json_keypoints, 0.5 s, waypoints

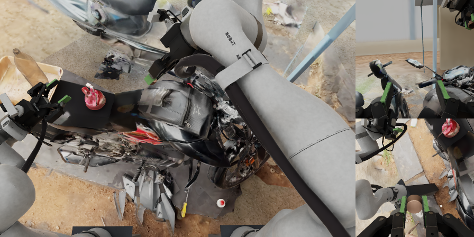R 461 54 1321, -20 64 -74, 67 -47 -58, 29. L 501 367 1186, 60 -77 22, -79 -62 -2, 74. Camera 72 1 1928, 40 -3 -92, -1 -100 2
{"right": {"points": [485.2, -22.5, 1410.5, 444.9, 65.2, 1335.1, 477.5, 42.6, 1307.0]}, "left": {"points": [429.4, 459.5, 1159.4, 464.7, 338.4, 1185.2, 538.2, 396.2, 1186.9]}}

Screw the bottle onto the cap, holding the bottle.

{"right": {"points": [499.0, -20.1, 1423.8, 467.5, 44.2, 1326.9, 483.9, 36.2, 1318.4]}, "left": {"points": [438.5, 509.3, 1129.1, 496.9, 394.1, 1147.1, 561.6, 472.5, 1151.2]}}
